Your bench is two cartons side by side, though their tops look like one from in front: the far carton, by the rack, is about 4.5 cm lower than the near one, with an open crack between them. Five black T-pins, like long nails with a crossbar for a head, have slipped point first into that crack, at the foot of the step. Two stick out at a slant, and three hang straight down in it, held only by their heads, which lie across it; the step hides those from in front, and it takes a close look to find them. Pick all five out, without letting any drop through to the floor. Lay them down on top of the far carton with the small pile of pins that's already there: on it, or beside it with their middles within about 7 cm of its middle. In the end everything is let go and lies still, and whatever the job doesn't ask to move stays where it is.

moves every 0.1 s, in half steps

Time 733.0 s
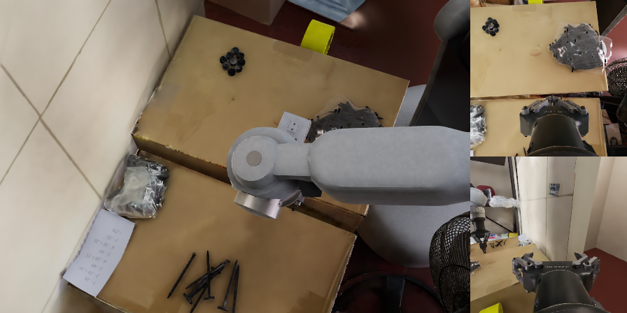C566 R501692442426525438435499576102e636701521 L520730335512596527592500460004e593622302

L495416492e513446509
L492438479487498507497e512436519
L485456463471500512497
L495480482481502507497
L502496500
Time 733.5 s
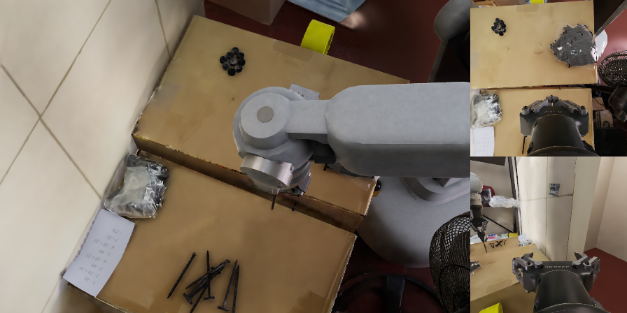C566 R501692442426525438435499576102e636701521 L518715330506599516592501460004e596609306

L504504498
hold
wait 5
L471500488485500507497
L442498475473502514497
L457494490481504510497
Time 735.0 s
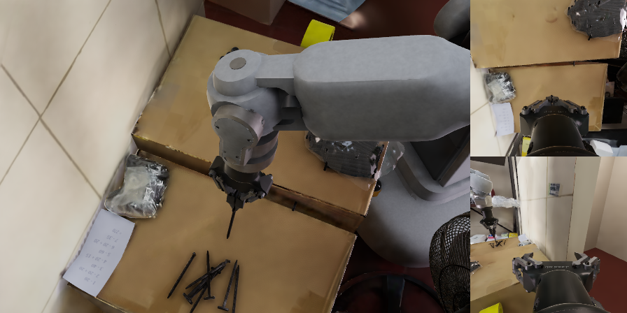C566 R501692442426525438435499576102e636701521 L500716321494599489591501458004e588607317

L453504484481502510497
L457506480479502510497e481524514
L442510469471504514497e474534520
L460514493483504507497
L463516491483502509497
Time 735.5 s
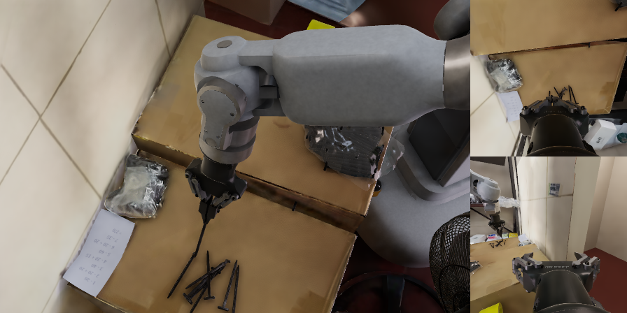C566 R501692442426525438435499576102e636701521 L487719315483593468589501455004e581614324

L448518470473502516497
L460544477469506515497e474548520
L476554480469504514497e479556508
L492540495483502507497
L499534512492502503497
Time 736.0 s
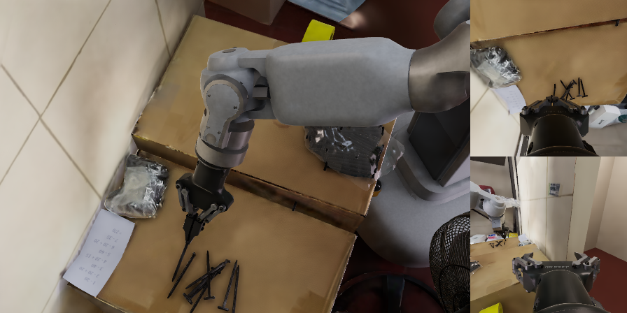C566 R501692442426525438435499576102e636701521 L480728310472581449588500452004e576623327

L496528506492502505497
L503532508494502502497e497538488
L505528510e500538480
L507528513
L507526511
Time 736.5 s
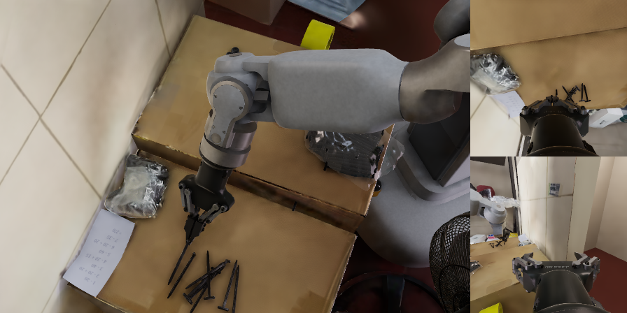C566 R501692442426525438435499576102e636701521 L480734311470579446588500452004e576629326

L503518508
L501514508e501526488
L501516508e503528484
L503518506
L503518506
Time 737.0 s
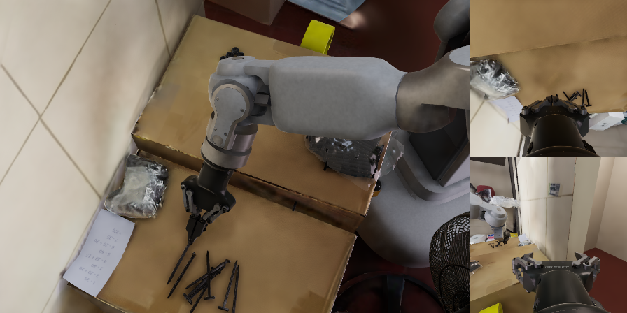C566 R501692442426525438435499576102e636701521 L480737312470579446587500452004e576633325

L503516506
L502510506500500500514
L502504504500500500510e502512494
L500502504500500500507e502510494
hold
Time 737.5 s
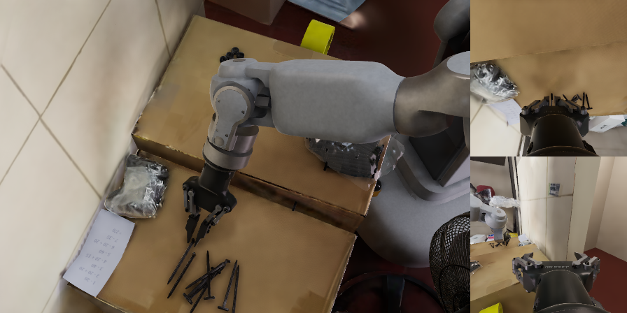C566 R501692442426525438435499576102e636701521 L481739313470579446588500452012e576635323

hold
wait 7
L502480504515498493500
L503460506529498486500
L510440499535494487509
L528444502535494485509
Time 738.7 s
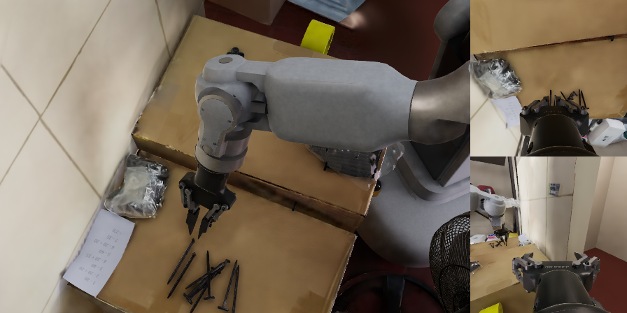C566 R501692442426525438435499576102e636701521 L484732315480591463588501453017e579632318

L549470512533496485507
L563488513531494486500
L549502510521496490500
L549504514521498490500
L562504521529498486500
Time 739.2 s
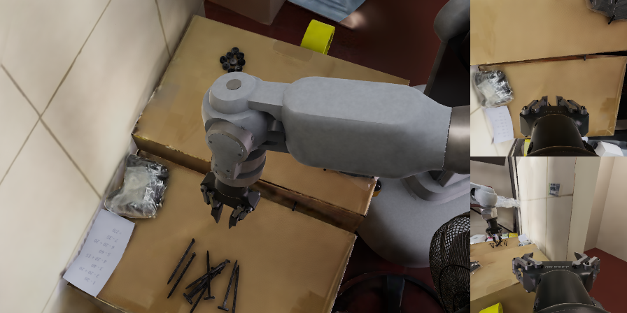C566 R501692442426525438435499576102e636701521 L497730319492599486590501456021e586629308

L550502504521498490500
L550502508521498492500e526486472
L564504523529498486500e531486470
L550502500519498490500
L550504502519498490500
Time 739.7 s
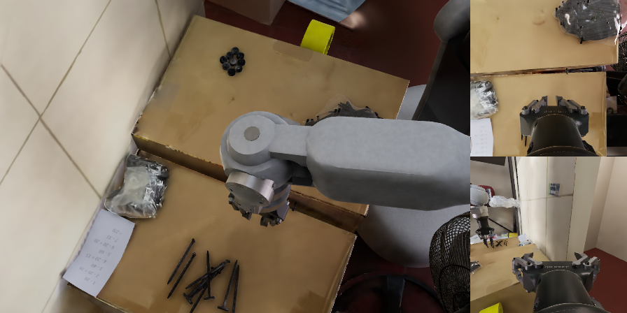C566 R501692442426525438435499576102e636701521 L509730321500600504591501459021e593628300

L567506519527498486500
L552506506521496490500e524492478
L541512513517496491500e515490489
L539512519517498491500
L541518513517498491500
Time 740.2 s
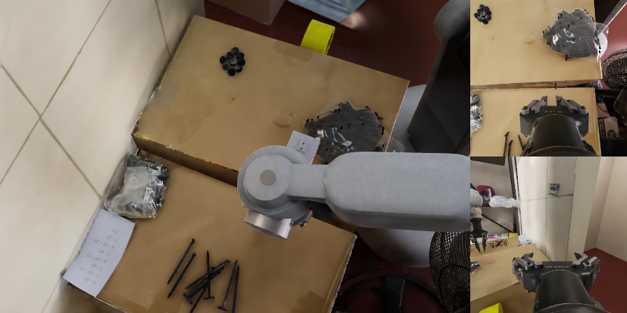C566 R501692442426525438435499576102e636701521 L522732326510596525592501461021e598628295

L528514506508498495500
L515512511e500486504
L509516517e495480510
L511518511
L511516511
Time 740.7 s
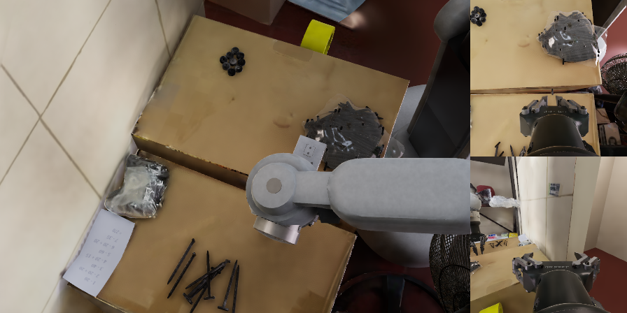C566 R501692442426525438435499576102e636701521 L525735329511596527592500461021e599627295

L507512509
L507514507
L507516507e496490506
L509514509e495488508
L506506504
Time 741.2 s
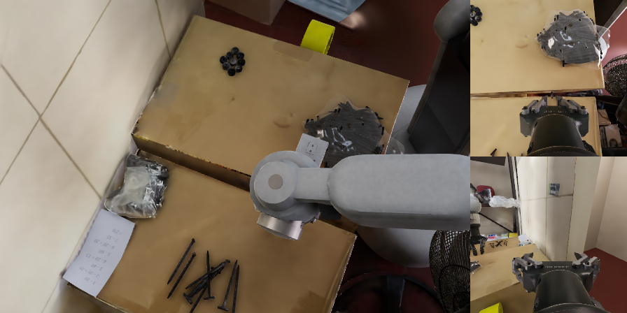C566 R501692442426525438435499576102e636701521 L527738331511596527592500461021e598626296

L504502502
hold
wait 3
L503510506
L505520512
L507526509
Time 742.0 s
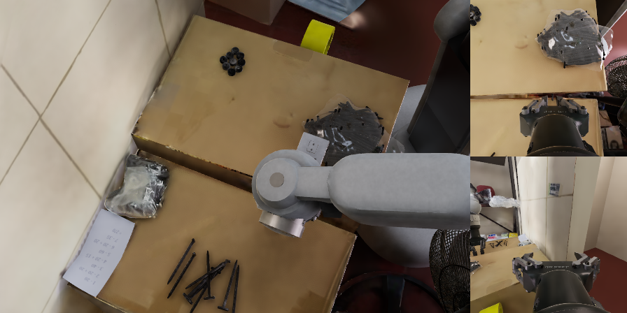C566 R501692442426525438435499576102e636701521 L527740332511596527592501461021e598627296

L506524504
L502516500
L500512500
L500506498500500500478
L500504498500502500478
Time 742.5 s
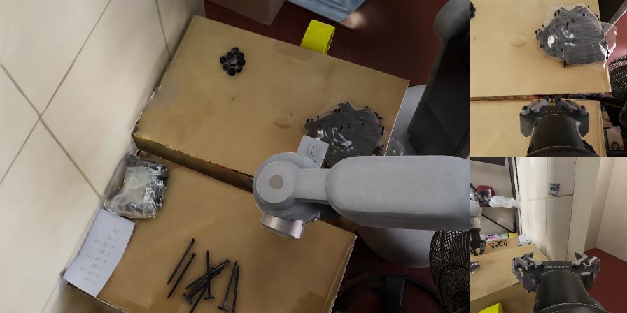C566 R501692442426525438435499576102e636701521 L528743332511596527592500461008e597628296

L500502498500502500487
hold
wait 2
L498478498
L498454498
L494418498
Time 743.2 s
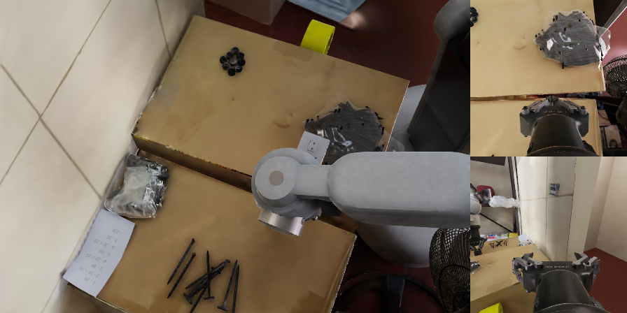C566 R501692442426525438435499576102e636701521 L528740332512596527592500460004e598626296

L496402496e518438503
L495404494e517438507
L497416490
L492440479486500505497
L485454469473498512497
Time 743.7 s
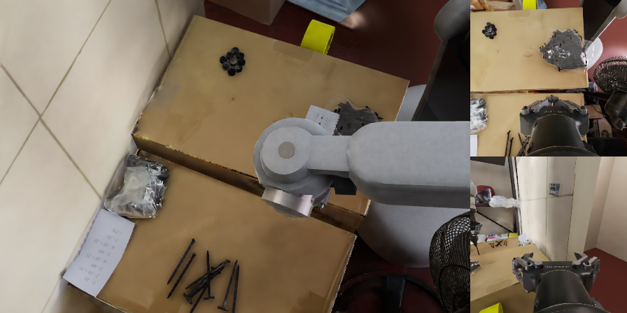C566 R501692442426525438435499576102e636701521 L526717327509598520592500462004e602613298

L493476485483500509497e509454517
L504494502e501476512
L506504498
hold
L500498504
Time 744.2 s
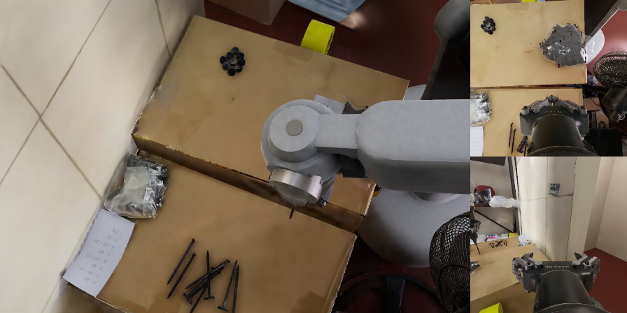C566 R501692442426525438435499576102e636701521 L525716326506599516592500461004e603608299

L500498504
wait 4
L470500494487498507497
L443500487473496516497
L429498486470498518497
L431500482473498516497
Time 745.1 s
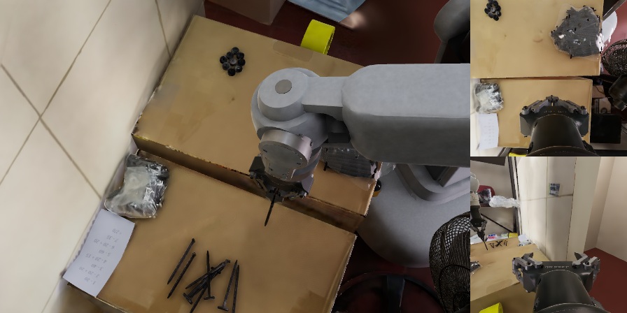C566 R501692442426525438435499576102e636701521 L516715325498600502593503462004e599605305

L447502482481496512497
L449504484479496512497
L438508475473494516497
L433514482468496517497
L436518477468494517497
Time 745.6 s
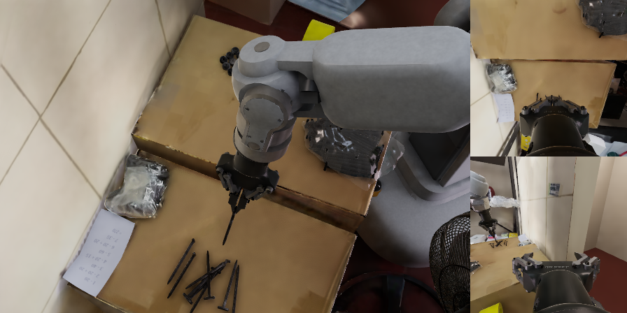C566 R501692442426525438435499576102e636701521 L498717320482595476593508465004e589605317

L444526477468494517497e463534531
L448530476468496519497e464544525
L465544485472496518497
L477552486470496518497
L495556494477496512497
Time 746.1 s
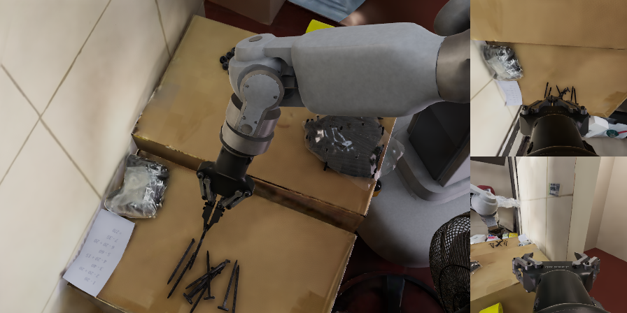C566 R501692442426525438435499576102e636701521 L488724315469582452593515466004e581613325

L503554506488498505497e480552502
L500530504494500503497e493544485
L502526506
L504526504
L503526506
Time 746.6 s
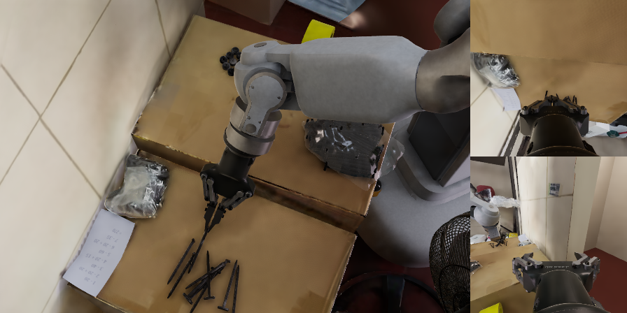C566 R501692442426525438435499576102e636701521 L488733316467578447592516465004e578622325

L504520504e499530486
L502516502e501532482
L502518504
L502518502
L502518502
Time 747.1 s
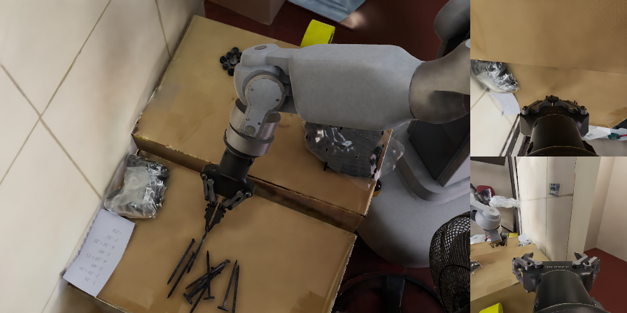C566 R501692442426525438435499576102e636701521 L488737318467578447592516465004e577627323

L502518502e501530488
L502512502500498498514e501526488
L504508500502498498510
L500500498502498500507
hold
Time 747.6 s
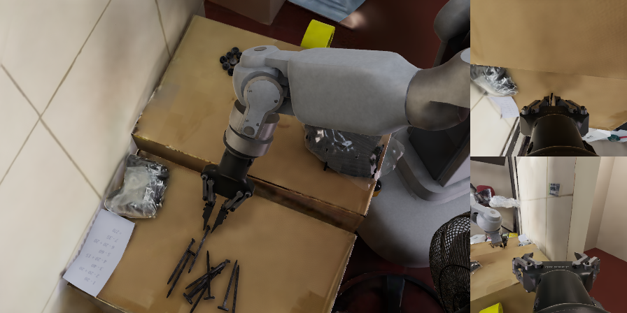C566 R501692442426525438435499576102e636701521 L488739319468578447593515465012e577630322

hold
hold
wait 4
L502476502
L503452506
L501432512500502502540
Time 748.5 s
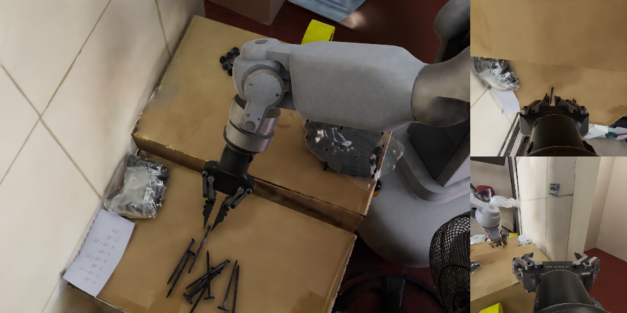C566 R501692442426525438435499576102e636701521 L488734318468578447593515467012e578628322

L507432517500502500540e515468485
L510432521500502500540e515470487
L508430527500502500540
L508428529500502500540
L508428529500502500535
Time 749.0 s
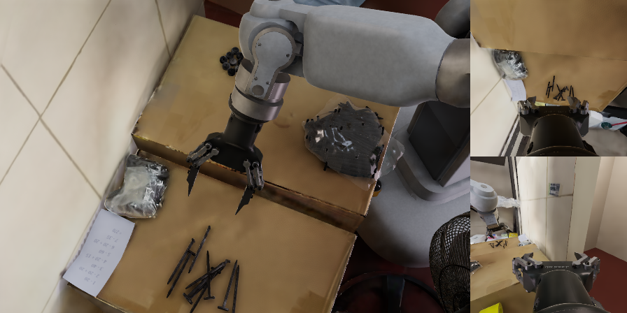C566 R501692442426525438435499576102e636701521 L491715323468578447593515466087e582617320

L505458518500502500520
L499486510500502500509
L502504504
L502502504
hold
hold
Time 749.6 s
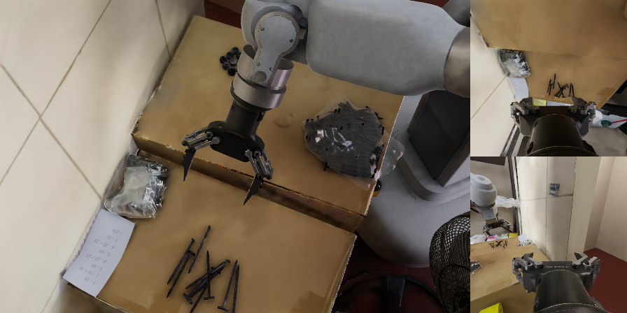C566 R501692442426525438435499576102e636701521 L491711325467578447593516466101e582614320

hold
hold
hold
hold
hold
